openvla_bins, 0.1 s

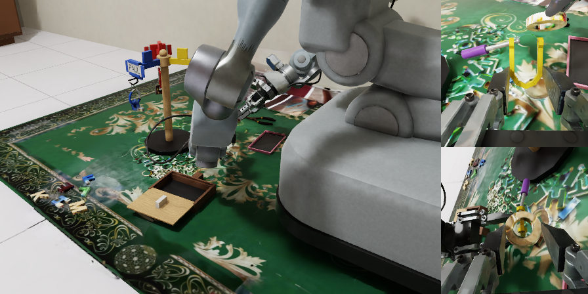R 52 -95 1402, -77 64 -4, 15 23 96, 39. L 19 -40 1386, 17 -11 98, 98 8 -16, 35. Camera 696, -1 -88 -48

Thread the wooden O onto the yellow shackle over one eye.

127 130 127 126 128 130 0 128 128 128 128 128 128 0
